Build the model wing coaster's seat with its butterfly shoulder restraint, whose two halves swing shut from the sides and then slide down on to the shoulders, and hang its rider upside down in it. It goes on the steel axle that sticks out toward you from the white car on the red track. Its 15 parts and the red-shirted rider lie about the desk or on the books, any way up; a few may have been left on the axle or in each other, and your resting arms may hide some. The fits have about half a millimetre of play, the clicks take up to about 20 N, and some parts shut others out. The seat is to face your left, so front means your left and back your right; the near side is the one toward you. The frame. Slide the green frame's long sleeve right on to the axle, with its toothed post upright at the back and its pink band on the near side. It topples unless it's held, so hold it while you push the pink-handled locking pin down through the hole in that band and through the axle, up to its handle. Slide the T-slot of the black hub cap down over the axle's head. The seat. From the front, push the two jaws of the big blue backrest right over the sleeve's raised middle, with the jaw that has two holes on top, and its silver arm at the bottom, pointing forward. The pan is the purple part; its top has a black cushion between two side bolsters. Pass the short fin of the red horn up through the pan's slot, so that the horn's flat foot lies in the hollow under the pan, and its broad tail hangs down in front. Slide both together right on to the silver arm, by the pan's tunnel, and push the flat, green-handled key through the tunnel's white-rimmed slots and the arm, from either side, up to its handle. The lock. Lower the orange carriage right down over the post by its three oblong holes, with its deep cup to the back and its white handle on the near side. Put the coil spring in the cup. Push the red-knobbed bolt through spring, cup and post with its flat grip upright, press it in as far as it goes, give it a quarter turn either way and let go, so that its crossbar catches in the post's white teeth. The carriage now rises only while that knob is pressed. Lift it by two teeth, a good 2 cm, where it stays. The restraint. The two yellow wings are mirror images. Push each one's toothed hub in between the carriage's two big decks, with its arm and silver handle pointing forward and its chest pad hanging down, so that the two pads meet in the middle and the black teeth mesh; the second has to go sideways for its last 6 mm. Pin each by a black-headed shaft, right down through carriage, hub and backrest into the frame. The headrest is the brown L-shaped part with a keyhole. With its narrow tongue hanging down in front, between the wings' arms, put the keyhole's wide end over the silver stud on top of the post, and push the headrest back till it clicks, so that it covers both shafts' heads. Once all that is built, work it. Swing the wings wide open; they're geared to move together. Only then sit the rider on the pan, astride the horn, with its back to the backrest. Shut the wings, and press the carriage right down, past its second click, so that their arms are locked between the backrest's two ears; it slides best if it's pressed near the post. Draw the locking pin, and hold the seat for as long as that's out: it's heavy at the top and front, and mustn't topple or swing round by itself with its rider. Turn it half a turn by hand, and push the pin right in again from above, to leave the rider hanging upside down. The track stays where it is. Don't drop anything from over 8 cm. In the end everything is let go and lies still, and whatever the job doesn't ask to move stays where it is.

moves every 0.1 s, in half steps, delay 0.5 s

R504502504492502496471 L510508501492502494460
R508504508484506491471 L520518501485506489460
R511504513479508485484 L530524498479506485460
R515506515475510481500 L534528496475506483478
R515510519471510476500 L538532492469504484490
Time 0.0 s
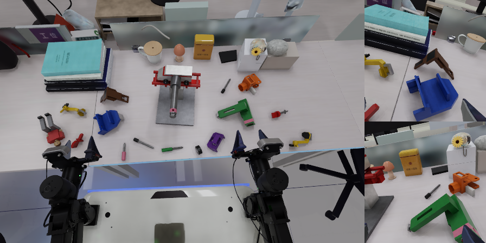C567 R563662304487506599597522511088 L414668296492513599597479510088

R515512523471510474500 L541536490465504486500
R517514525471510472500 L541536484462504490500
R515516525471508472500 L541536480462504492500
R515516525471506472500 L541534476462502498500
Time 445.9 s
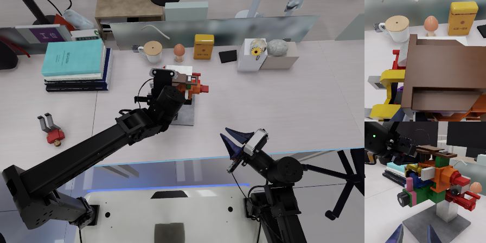C567 R534640294426499567567502574024 L491641332504550586600503493006

hold
L502500500500498500514
L502500500500498500512
L500502500500500500508
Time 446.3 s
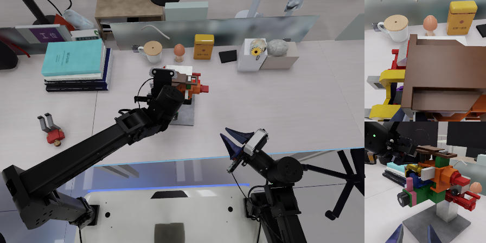C567 R534640294426499567567502574024 L491641332505551586600503493006

L496508498
L496508498
L496504498
L498504498
L498504498
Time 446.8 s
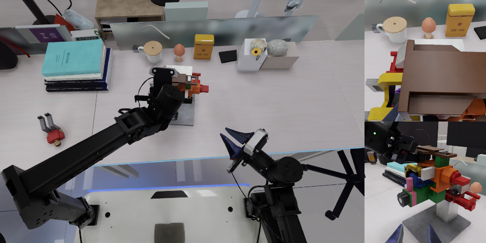C567 R534640294426499567567502574024 L491640333506550587600502493016

hold
hold
hold
hold
R497492510506504494520 L497484476
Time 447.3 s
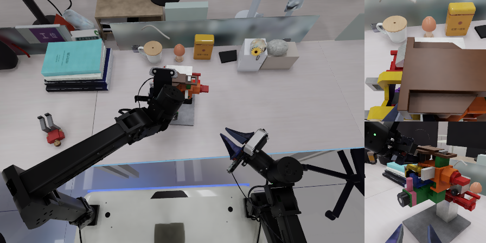C567 R534640294426499567567502574024 L491640333505550586600502493016

R493482522512510491520 L494470452
R490474530519516485511 L472452461500496496500
R492472532521518483500 L449446483500492494500
R495476528519516485500 L444452497498492494500
R493478526519516485500 L443478511496494498540
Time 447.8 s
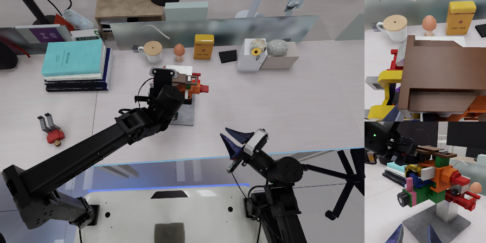C567 R534640295426499567567502574033 L491641331505551586600503492016

R489476523519516485500 L439504523492494502540
R489474525519518483500 L432516531490492505540
R495480518515514489500 L457512518492496506528
R493482516513512489500 L459516516492496506515
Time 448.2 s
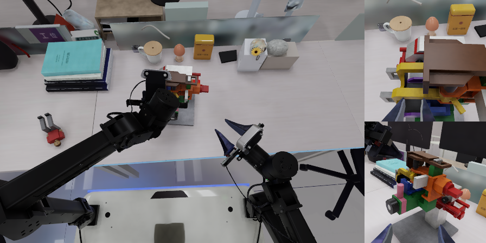C567 R531636300432499573572488568044 L484631326504551586600501495016

R487480517515514485500 L449524519490494505505
R485476519517516483500 L435530525488492507500
R493482514513514489500 L457520516492496506500
R491482512511512487500 L459522514492498506500
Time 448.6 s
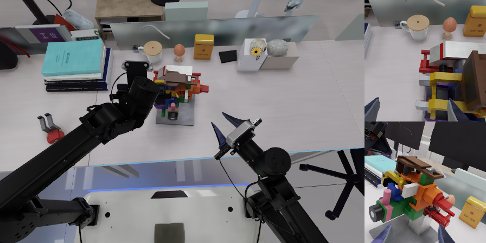C567 R529633304438498578576475560044 L472632331498555583600502501073

R485478513513514485500 L449530515490496505500
R481478515515516483500 L437534519488492505500
R491486510511512487500 L459520514492496504500
R491484510511512487500 L459522510492496504500
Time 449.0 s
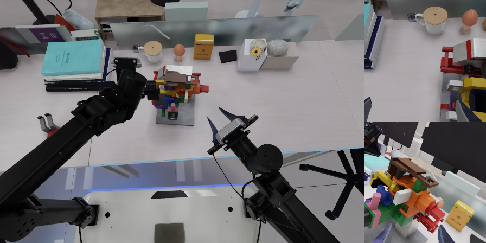C567 R526631307443499582577464553044 L462637334492560579600506506078

R483482511511514485500 L447534511488496503500
R477480513513516481500 L435540513486494503500
R488482509511514489500 L458528508490496503500
R488484509511514489500 L460528504490496501500
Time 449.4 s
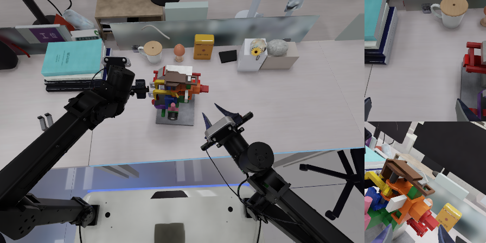C567 R522628309449499586576452545044 L452641337486565575599510510078

R481484511511514485500 L448532503488496501500
R475484511511514481500 L432538504486492501500
R486486507507512486500 L456526502490496501500
R484488507507512486500 L460528498488498501500
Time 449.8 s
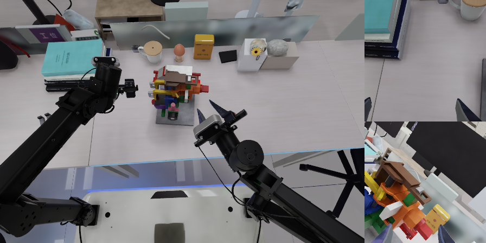C567 R518626311456499590573441535044 L441648338482570569598513513078

R478490509509514482500 L448532495486496499500
R471492511509514480500 L434540495484492499500
R484490507507512486500 L456528496490496499500
R482492507507512486500 L458526492490496499500
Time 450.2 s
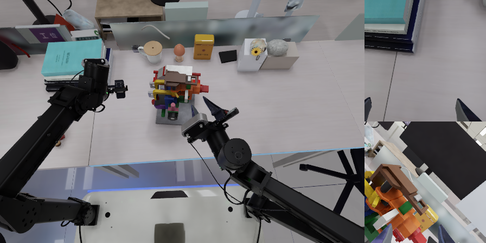C567 R514625313461499592568433528044 L431653339478574564597514517078

R473494511507514484500 L448530489488496497500
R465498512507514480500 L435536487486492497500
R480496507505510486500 L456526490490496497500
R480498507505510486500 L461526486490496495500
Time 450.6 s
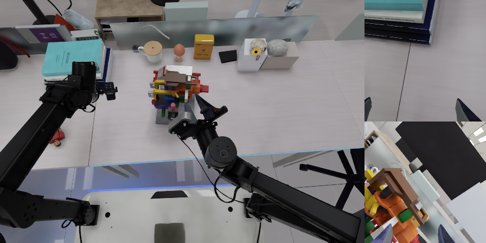C567 R509624315467499595562424521044 L420658338475579556597516520078

R471502511505514484500 L451530479488494493500
R463510514505514480500 L437536475486492493500
R478504509505510486500 L459526482490496495500
R478506509505510486500 L463528480490496495500
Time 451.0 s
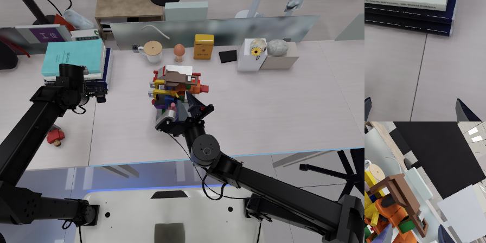C567 R502625317474500597553416514044 L410664335474583549596516524078

R469510510505512482500 L453532474490496493500
R461520512503514478500 L440536467488492491500
R476510507503510486500 L461524480492494494500
R478514505503510486500 L467522476492496494500
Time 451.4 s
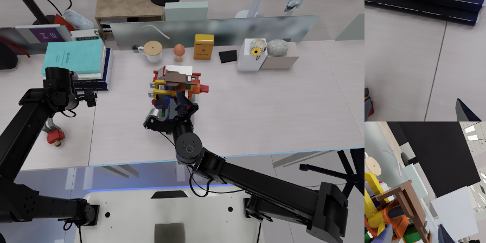C567 R496627319480500598545411509044 L400668331474586543595515528078

R470520506503514484500 L460530466491494489500
R462532506501514478500 L446534457489492489500
R478518503501510484500 L465524472492494492500
R480520501501510486500 L470524468493496490500
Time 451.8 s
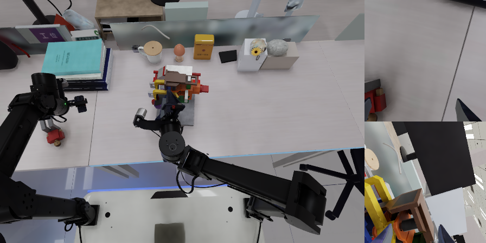C567 R490631321487501599534406505044 L391673326475590536594513532078

R474526501503512484500 L464528460493494488500
R470536498501512480500 L460530456493492488500
R478528499501510484500 L472524465495494490500
R484518497501508490500 L481520473497496490500
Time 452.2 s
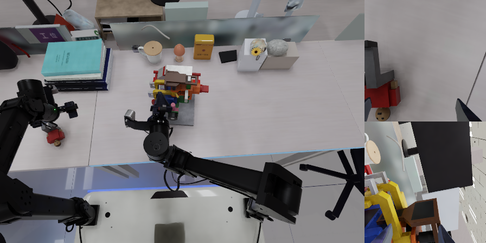C567 R484636323493501600522403503044 L382678319477593530592510537078

R488516497500508492500 L485518475496496492500
R490516495500506492500 L487516477496496492500
R492512496500506494500 L491512482498498492500
R494508496500504494500 L495510486498500494500
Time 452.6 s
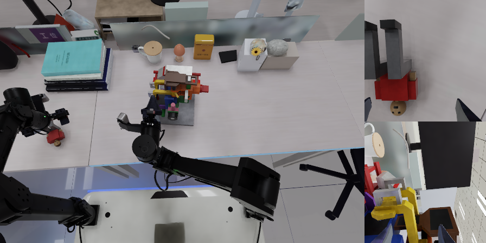C567 R478643323500501600512401501044 L376682312482595526591506541078

R494508498 L497510488498500494500
R494508498500504496500 L497510488498498494500
R494508496 L495510488498498494500
R494508496498504496500 L495510488498498494500
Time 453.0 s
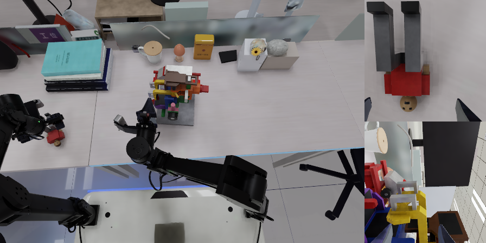C567 R476647323504500600506400500044 L372684308485596524590503544078

R498502498 L498508492
L502506496
L504504498
L504504498
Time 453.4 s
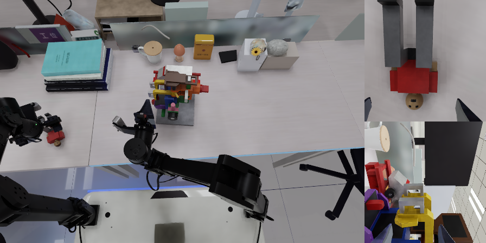C567 R474649323505500600503400500044 L371685306486596523589502546078

L504502498
hold
hold
hold
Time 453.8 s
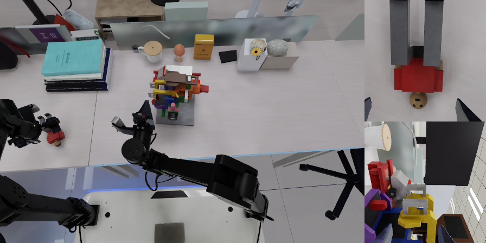C567 R474649323506501600502400501044 L370686305487596523589501546078

hold
L496524504
L494542508502502500500
L494534508
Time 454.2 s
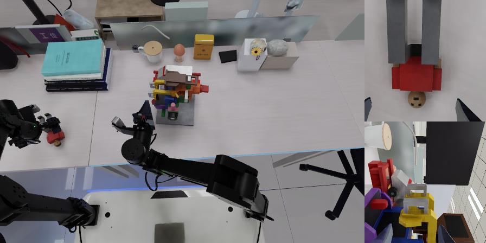C567 R474649323507501600502400501044 L371686305488597523589500546078

L491524512
L491524514
L493526510
L493520510
L495510510
L496508508
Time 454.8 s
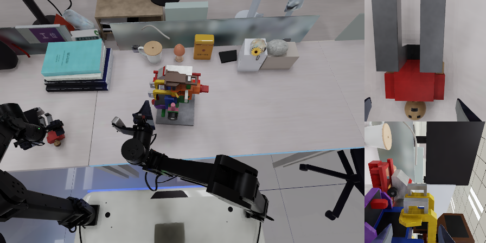C567 R474649323507501600502400501044 L370694306489597523589500545078

L496510508
L498514508
L498514508
L498512508
